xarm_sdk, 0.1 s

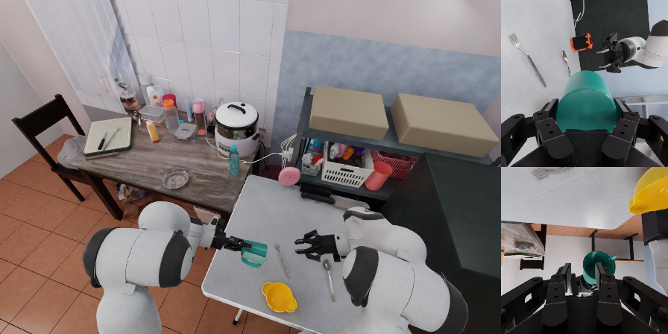R 429 -208 217, 0 91 -41, -100 0 -1, 32. L 397 17 217, -6 -96 -28, -20 -26 94, 68. Camera -47 -11 1188, 69 4 -72, 10 -99 3
right.set_servo_cartesian([428.8, -207.9, 216.5, -178.7, 65.9, -88.6])
right.set_gripper_position(320)
left.set_servo_cartesian([396.7, 16.6, 216.6, 106.4, -10.5, -6.5])
left.set_gripper_position(681)

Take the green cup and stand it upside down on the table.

right.set_servo_cartesian([419.9, -242.3, 186.7, -200.7, 49.1, -116.4])
left.set_servo_cartesian([369.0, 25.6, 187.0, 126.5, -7.6, -10.3])
left.set_gripper_position(281)
